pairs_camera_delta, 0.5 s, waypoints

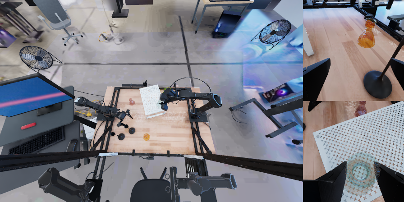R 80 8 871, -64 21 74, 20 -88 43, 36. L -212 206 910, 83 54 13, -43 77 -47, 80. Camera 1010, -2 -45 -89

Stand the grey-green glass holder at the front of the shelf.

R: position x=+0 y=+8 z=+14 rotation rx=+0.0 ry=+0.0 rz=-0.1 grip=-36 | L: position x=+0 y=+0 z=+0
